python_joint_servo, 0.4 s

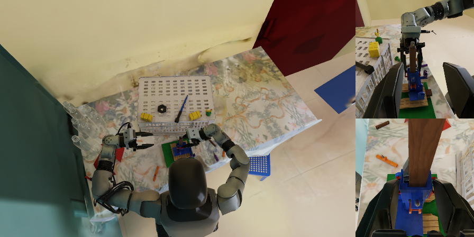R joints -68 -40 52 27 37 -1 70, 292 -3 169, -15 85 -50, 99 16 -2, 34. L joints -55 88 -46 10 -83 -6 -81, 266 141 310, 6 -99 -14, -100 -6 0, 41. Camera -43 47 1163, 43 -3 -90, -6 -100 0
right.servo_j([-1.179, -0.701, 0.912, 0.471, 0.641, -0.014, 1.217])
right.gripper.move(0.034)
left.servo_j([-0.958, 1.538, -0.809, 0.179, -1.447, -0.098, -1.408])
left.gripper.move(0.041)

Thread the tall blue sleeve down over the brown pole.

right.servo_j([-1.156, -0.638, 0.927, 0.598, 0.603, -0.115, 1.240])
right.gripper.move(0.000)
